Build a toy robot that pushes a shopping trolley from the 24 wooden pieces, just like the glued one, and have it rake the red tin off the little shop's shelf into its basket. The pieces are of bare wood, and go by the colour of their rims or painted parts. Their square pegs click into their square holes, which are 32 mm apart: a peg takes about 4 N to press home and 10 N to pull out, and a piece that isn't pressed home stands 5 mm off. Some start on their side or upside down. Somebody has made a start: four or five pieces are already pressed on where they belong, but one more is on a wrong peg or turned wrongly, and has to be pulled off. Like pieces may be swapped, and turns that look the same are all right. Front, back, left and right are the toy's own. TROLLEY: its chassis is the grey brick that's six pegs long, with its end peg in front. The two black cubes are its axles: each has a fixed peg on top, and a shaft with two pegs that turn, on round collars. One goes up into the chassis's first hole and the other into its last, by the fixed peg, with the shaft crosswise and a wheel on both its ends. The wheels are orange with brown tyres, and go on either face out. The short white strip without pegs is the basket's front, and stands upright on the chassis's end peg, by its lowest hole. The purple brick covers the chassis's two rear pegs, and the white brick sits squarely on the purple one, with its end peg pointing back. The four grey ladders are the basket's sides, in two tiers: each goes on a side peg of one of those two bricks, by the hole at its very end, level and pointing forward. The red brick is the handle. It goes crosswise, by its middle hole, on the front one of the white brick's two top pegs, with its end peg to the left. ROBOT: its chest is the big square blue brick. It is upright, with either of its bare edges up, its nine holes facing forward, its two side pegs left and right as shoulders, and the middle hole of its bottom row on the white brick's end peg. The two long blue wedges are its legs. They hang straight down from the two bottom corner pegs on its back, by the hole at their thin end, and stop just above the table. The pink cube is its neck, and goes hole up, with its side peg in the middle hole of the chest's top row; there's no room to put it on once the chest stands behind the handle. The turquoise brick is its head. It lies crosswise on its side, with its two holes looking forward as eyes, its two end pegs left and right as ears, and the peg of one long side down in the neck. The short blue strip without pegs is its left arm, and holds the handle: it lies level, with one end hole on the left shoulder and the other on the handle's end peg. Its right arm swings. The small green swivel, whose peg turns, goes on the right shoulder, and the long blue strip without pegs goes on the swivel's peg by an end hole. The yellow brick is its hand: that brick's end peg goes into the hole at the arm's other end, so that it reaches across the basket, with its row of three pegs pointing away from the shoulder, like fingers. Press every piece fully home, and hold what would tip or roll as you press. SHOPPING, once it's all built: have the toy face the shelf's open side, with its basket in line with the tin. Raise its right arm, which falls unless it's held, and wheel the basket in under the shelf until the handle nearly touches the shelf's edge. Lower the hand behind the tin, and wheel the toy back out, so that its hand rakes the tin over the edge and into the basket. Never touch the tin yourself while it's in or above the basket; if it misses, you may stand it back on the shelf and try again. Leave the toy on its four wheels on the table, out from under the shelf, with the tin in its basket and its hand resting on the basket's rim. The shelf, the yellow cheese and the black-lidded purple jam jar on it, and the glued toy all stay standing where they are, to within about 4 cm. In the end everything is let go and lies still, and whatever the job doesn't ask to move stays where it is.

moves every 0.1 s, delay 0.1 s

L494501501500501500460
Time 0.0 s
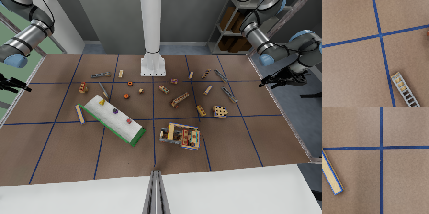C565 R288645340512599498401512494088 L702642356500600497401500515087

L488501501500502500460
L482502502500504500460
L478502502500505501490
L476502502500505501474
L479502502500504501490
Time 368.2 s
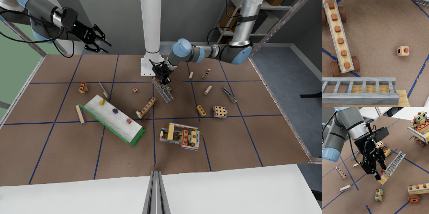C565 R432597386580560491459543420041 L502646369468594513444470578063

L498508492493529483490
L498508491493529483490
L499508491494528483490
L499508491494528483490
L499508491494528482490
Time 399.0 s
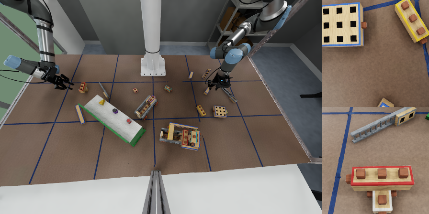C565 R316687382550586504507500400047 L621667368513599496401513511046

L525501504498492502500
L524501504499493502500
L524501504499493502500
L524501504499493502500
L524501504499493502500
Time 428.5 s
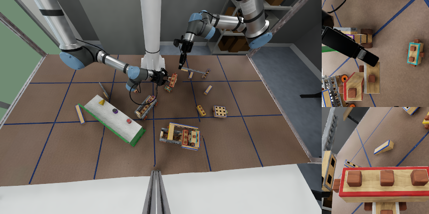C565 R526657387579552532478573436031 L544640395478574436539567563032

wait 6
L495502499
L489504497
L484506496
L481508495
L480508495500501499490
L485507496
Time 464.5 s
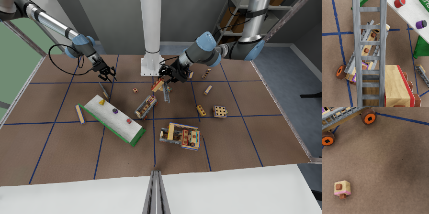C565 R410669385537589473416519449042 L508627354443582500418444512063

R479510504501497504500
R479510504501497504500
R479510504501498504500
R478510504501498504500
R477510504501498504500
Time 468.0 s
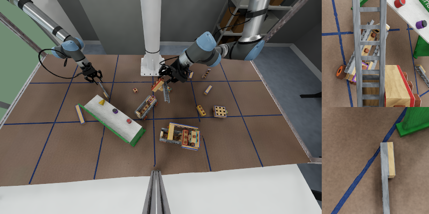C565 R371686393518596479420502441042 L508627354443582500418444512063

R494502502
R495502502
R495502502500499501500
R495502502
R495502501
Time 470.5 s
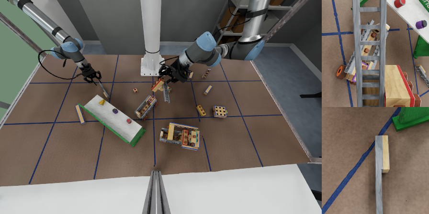C565 R369688392516597479421500439042 L508627354443582500418444512063

R514504482
R514504482
R515504481
R515504480
R516504480
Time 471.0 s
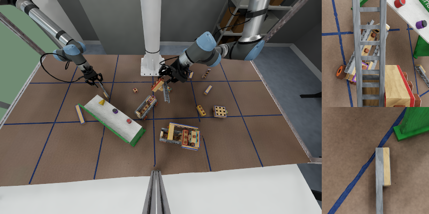C565 R373689386516597479421500439042 L508627354443582500418444512063

R516504480
R514503481
R512506483501500500500
R511508485
R509510487
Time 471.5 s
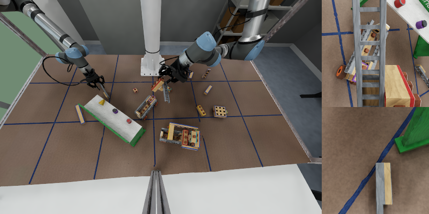C565 R377690381516597480421500439042 L508627354443582500418444512063

R508511489
R507511490
R507510491
R506509492
R505509494
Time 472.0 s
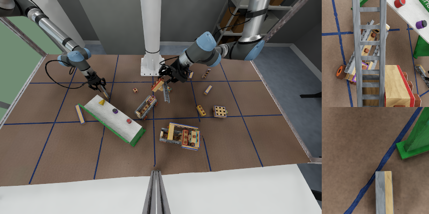C565 R379694378516597480421501439042 L508627354443582500418444512063

R504509495
R503508496
R503508497
R503507497
R503507498
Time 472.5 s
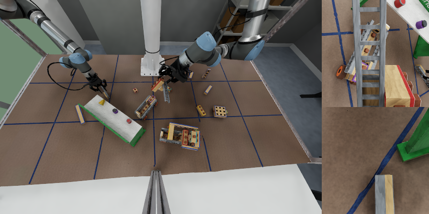C565 R380696377516597480421501439042 L508627354443582500418444512063

R502506498
R502506498
R502505498
R502504498
R502504499
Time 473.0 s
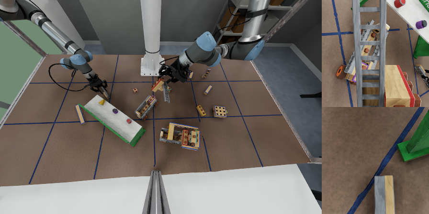C565 R380698377516597480421501439042 L508627354443582500418444512063

R502503499
R502504499
R502504499
R502504498
R502504498
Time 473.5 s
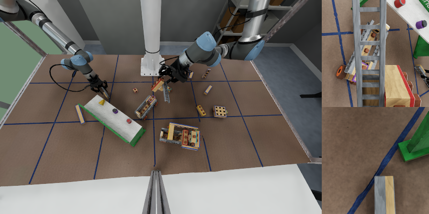C565 R380699377516597480421501439042 L508627354443582500418444512063

R503504498
R503504498
R503504499
R502503499
R502502499
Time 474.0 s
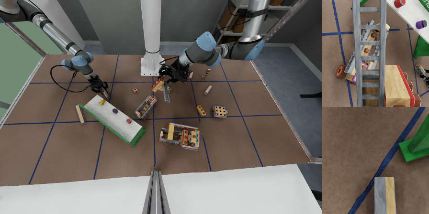C565 R380700376516597480421501439042 L508627354443582500418444512063

R502501499500500500460
R501500499500500500460
R501500499500500500460
hold
R501500500500500500466
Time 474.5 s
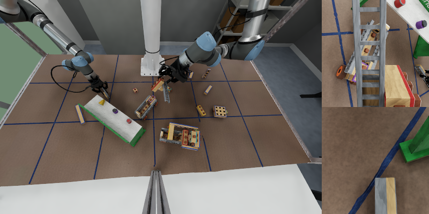C565 R381700376516597480421501439025 L508627354443582500418444512063

R500500500500500500476
R500500500500500500476
R500500500500500500476
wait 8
R500497500 L496501504500503499490
R500493500 L491501508499505499490
R500490500 L486502512499508498490
R500486500 L482502515499509498490
R500486500 L481501517499510498490
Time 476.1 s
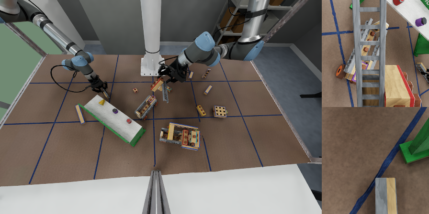C565 R381699376516597480421501439024 L506627356444583501418445516063

R501483500498498501490 L481501517499512498490
R502481500496495502490 L481501518499513498490
R503479500494493503490 L480501518499515498490
R503477501493492503490 L480501518499515498490
R503481501494493503490 L484502515499512498490
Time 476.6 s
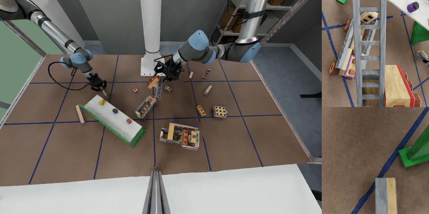C565 R381694376515596478423497436024 L501628361447584507420447528063

R505482502493491503490 L484502515499513498490
R507482502492490503490 L484502515499514497490
R509482503491488504490 L482502516499516497490
R510483503491489504490 L483501515499515497490
R511483503490488504490 L483501515499516497490
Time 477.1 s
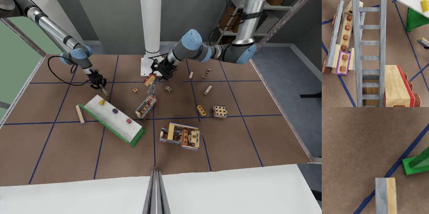C565 R383688376514595471431488429024 L495628365451586514424450541063

R513483503489487505490 L482501516499517497490
R514482504489486505490 L482502517499518497490
R513484503490488505490 L484502515499516497490
R514484504490488505490 L483502515499516497490
R515485504490487505490 L483501515499517497490
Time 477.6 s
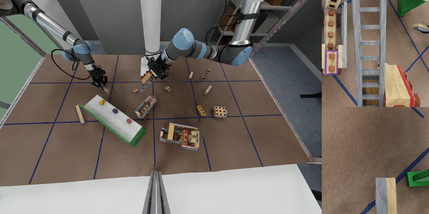C565 R387684377513592463441478423024 L491629369456588520430453553063

R516484504489486505490 L482501516499518497490
R514486504490488504490 L484501514499516497490
R515486504490488504490 L484501515499516497490
R515487504490488504490 L483502515499516497490
R516486504490488504490 L482502516498516497490
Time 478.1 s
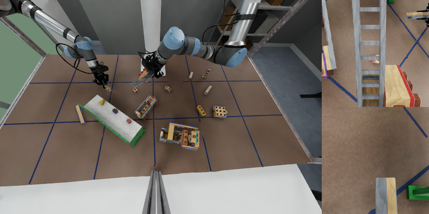C565 R391680378514588455452467419024 L487629373463589526438456565063

R516487504490488504490 L483502515498516497490
R516487504490488504490 L482502515498515497490
R516487504490488504490 L482502515498515497490
R516488504490488504490 L482502516499515497490
R516488504490489504490 L481502516499515497490
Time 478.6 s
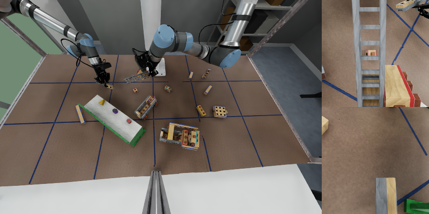C565 R396676379517584448465456417024 L481630378470591529448459575063

R514489504492491503490 L484502514499513498490
R514489504492491503490 L484502514499512498490
R514489504492491503490 L484502514499511498490
R515489504492490504490 L483502514499511498490
R515489504492489504490 L481502515499511498490
